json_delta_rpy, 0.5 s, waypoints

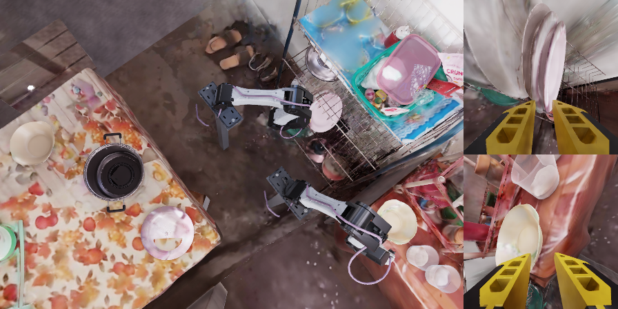R 183 -598 271, 64 -38 -67, -77 -29 -57, 33. L 335 2 112, 79 -10 -60, 31 -78 54, 23. Camera -256 -181 1683, 12 16 -98, 79 -61 0

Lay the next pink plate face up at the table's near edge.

{"right": {"position": {"x": 19.5, "y": -11.1, "z": -18.0}, "rotation": {"roll": 0.6, "pitch": 0.7, "yaw": 0.1}, "grip": 0.36}, "left": {"position": {"x": 31.8, "y": 0.4, "z": 7.1}, "rotation": {"roll": -3.3, "pitch": -2.4, "yaw": 3.0}}}
